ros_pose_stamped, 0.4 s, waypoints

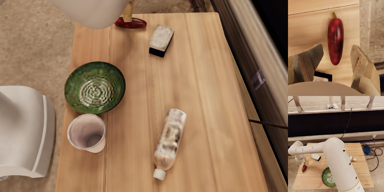R 530 316 69, 0 1 -100, 17 99 1, 85. Camera 535 -360 685, 4 45 -89, 100 -8 0
pose: {position: {x: 0.5304, y: 0.3160, z: 0.0690}, orientation: {x: 0.086, y: 0.996, z: 0.004, w: 0.000}}
gripper: {position: 0.0852}

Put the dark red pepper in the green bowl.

pose: {position: {x: 0.5294, y: 0.3131, z: 0.0276}, orientation: {x: 0.089, y: 0.996, z: 0.001, w: -0.001}}
gripper: {position: 0.0839}
